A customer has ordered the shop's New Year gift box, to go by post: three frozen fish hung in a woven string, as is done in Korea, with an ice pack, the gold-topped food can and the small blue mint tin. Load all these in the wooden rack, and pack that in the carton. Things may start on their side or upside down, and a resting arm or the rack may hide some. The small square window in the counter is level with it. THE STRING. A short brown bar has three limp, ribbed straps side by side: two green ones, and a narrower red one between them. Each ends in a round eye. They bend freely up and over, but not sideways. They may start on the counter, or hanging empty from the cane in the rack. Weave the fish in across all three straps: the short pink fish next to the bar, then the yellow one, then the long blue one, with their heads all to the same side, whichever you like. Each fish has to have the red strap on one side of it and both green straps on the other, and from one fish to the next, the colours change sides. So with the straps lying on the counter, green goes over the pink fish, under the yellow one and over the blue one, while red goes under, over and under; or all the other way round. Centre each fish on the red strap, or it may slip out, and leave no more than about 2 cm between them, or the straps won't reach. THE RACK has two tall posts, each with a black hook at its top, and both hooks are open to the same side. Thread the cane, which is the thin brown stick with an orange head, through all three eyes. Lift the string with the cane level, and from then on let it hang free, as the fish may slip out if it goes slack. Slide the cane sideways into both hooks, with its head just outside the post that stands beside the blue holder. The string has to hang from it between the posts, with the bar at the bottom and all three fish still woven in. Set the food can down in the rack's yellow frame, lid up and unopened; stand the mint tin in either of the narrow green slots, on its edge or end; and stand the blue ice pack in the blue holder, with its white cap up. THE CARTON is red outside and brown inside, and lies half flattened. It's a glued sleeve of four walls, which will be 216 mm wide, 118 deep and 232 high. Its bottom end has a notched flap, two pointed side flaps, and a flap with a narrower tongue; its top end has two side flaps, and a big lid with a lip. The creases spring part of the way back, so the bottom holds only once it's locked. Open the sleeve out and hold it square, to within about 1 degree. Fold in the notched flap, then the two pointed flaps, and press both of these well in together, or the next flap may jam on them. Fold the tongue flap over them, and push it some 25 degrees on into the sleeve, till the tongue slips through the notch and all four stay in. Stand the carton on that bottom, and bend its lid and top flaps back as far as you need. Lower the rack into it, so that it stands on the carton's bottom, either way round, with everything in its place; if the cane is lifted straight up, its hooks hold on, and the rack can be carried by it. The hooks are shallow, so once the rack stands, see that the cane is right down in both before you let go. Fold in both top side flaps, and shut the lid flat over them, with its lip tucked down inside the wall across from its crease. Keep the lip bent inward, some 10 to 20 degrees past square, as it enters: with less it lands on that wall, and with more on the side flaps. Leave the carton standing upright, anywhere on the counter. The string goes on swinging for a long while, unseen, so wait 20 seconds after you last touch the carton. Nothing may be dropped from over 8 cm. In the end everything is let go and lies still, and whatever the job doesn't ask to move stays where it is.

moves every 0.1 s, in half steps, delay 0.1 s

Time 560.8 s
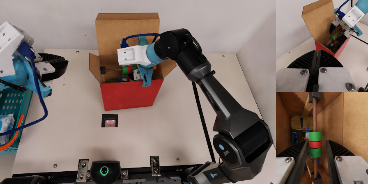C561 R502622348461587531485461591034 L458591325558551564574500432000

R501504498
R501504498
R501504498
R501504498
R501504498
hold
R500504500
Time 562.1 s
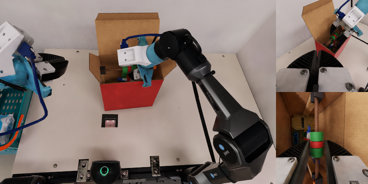C561 R502622347461587530484461591030 L458591325558551564574500432000

R516466490507502504500
R520454488511504506500
R520452488511504506500
R524446484512504507500
R527444480512504507500
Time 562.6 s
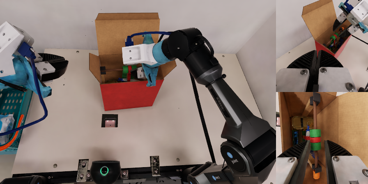C561 R504615346458584535486456589030 L458591325558551564574500432000

R524452481511502506500
R518462484509502505500
R512480489
R506494492
R505500494
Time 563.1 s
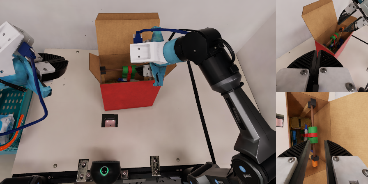C561 R508606343456580541490450586030 L458591325558551564574500432000

R504500495
R504498495
R504498495
R504498495
R504498495
R504498495
R503500497
hold
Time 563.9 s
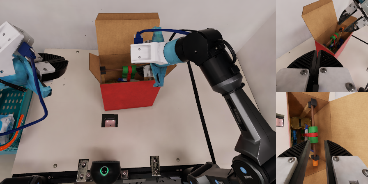C561 R508606343456579541490450586030 L458591325558551564574500432000

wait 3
R512490502503502500494
R522480502507504498494
R543452499516510500473
R559430497522514502475
R580424509529518506489 L504506508494496492500
